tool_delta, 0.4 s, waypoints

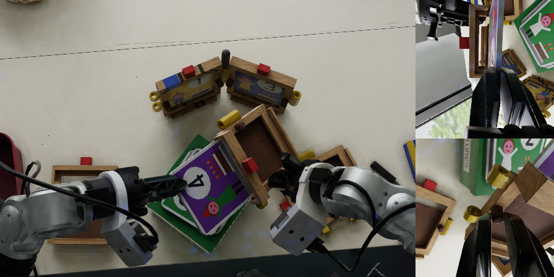R 101 785 162, -47 85 23, -76 -52 38, 11. L -39 716 144, 80 55 25, -56 83 -2, 4. Camera 946, 0 96 28, 100 0 0

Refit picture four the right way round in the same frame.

R500500500500500500489 L498499506500500500496
